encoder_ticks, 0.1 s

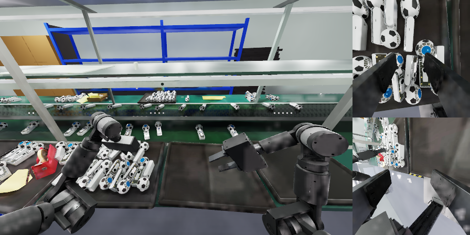R joints 146 -97 82 103 56 -119 -115, 461 -169 226, 17 74 -65, -7 -65 -75, 65. L joints -135 -98 121 -92 -9 115 -27, 606 265 145, 34 -6 -94, -17 -99 0, 42. Torso joints 502. Base. Camera 138 -2 637, 87 0 -49, -1 -100 -2
3709,948,2985,3223,2686,698,741,65,516,928,3421,1003,1941,3358,1746,42,502,0,0,2048

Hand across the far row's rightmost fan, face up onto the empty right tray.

3709,948,2985,3223,2686,698,741,65,517,928,3421,1003,1941,3359,1747,42,502,10,-3,2048
